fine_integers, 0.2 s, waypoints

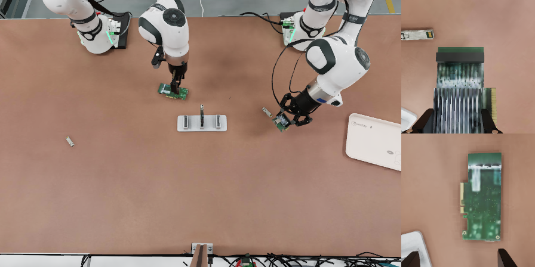R 317 -90 124, 8 -5 -100, -97 24 -9, 79. L 487 339 142, 16 -37 -91, 80 59 -10, 49. Camera 862 25 1042, -33 -2 -94, 0 100 -2
31719,-8955,12437,-19175,24451,-1461,7939,48712,33943,14177,12425,25028,-3840,4947

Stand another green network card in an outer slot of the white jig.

30927,-8470,10512,-19703,25415,-2109,7976,47828,29718,15481,13196,23649,-4489,981
